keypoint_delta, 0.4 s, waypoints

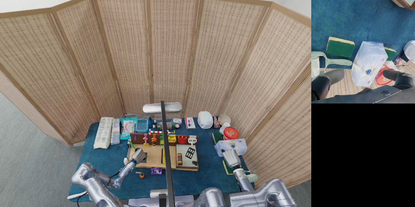R 473 1006 438, 16 90 40, -42 -30 86, 64, tips -15 87 132, -23 144 135, -28 81 85, -45 82 78, -63 85 73. L -172 1126 503, -32 86 39, 77 0 63, 21, tips -5 93 118, 14 117 145, 16 84 79, 34 90 74, 51 88 66. Camera 1252, -2 73 69, 100 2 0

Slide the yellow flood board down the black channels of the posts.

R500500500502502496497498504t500500500i500499500m500500500 L501500500510500507491500492t500500500i500500500
